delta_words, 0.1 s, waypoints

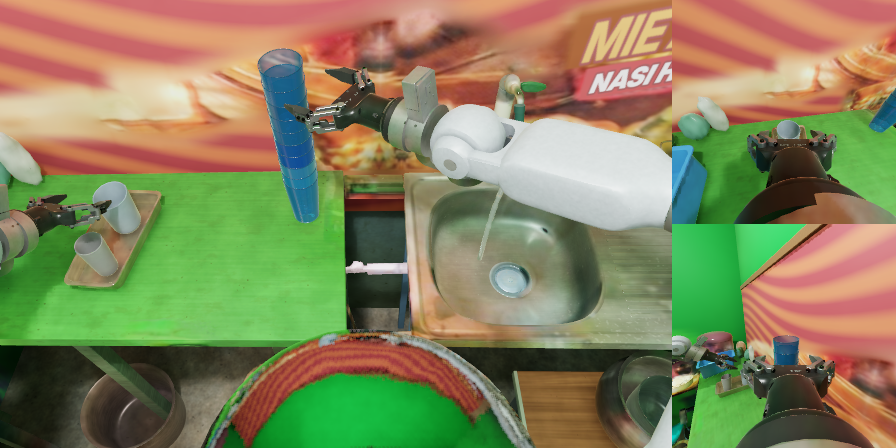R -83 554 665, -78 14 61, 62 1 78, 100. L -536 778 632, 16 57 80, 98 0 -19, 96. Camera 936, -5 82 58, 100 6 0

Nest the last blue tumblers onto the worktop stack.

R right 10 up 2 near 8 tipaway 0 open 1 L up 8 near 4 cw 1 close 1
